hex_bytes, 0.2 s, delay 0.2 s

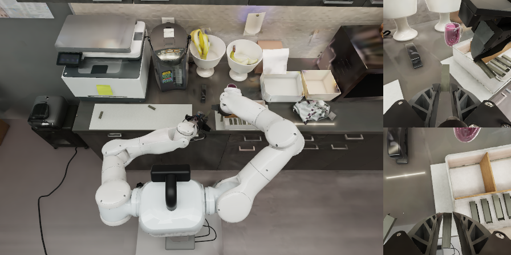R 195 1074 679, 1 94 34, 99 4 -11, 12. L 90 1065 644, 46 53 71, 84 0 -54, 13. Camera 1167, 2 88 48, 100 -2 0

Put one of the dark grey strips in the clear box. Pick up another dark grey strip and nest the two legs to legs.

82D8AF80B74879A9AFE7E8308D58568297FF7EBE9C
